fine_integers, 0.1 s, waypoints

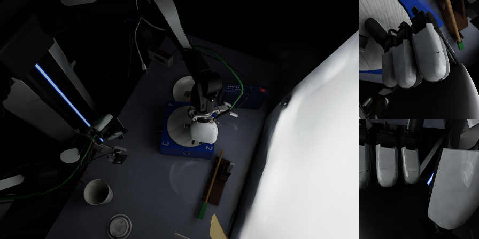R 245 -74 136, 5 -8 -100, 40 -91 9, 34, tips 43 103 72, 47 43 77, 26 77 10, 41 75 -2, 54 74 -18. L 474 141 123, -58 31 -76, 34 -75 -57, 21, tips 40 -95 74, 40 -47 77, 23 -72 14, 36 -75 1, 53 -72 -12. Camera 560 -223 948, -18 37 -91, 90 44 0
24456,-7449,13579,29850,6326,444,3389,4315,10342,7162,4746,4308,7708,2554,7745,1048,4104,7483,-241,5404,7356,-1817,47373,14118,12262,-24627,-6984,6832,2121,3952,-9475,7422,3964,-4686,7665,2337,-7244,1446,3641,-7473,68,5255,-7231,-1178

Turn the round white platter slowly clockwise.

23735,-8249,14179,29845,6184,133,4000,4318,10319,7158,4746,4351,7697,2556,7746,1050,4103,7483,-241,5401,7355,-1820,47179,11794,12062,-24486,-6849,6928,1829,3943,-9596,7459,3965,-4651,7677,2339,-7244,1448,3641,-7473,68,5257,-7231,-1176
